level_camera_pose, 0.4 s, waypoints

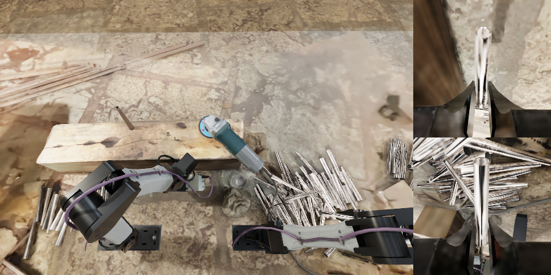R 479 808 60, -16 95 27, -15 25 -96, 15. L -159 857 196, -3 98 19, 0 19 -98, 15. Camera 808, -1 91 42, 100 1 0
R620702265484595527485525404015 L460714299497598519500519402015

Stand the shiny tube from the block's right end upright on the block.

R594684293489590542523544413000 L457697306510591540532535412000
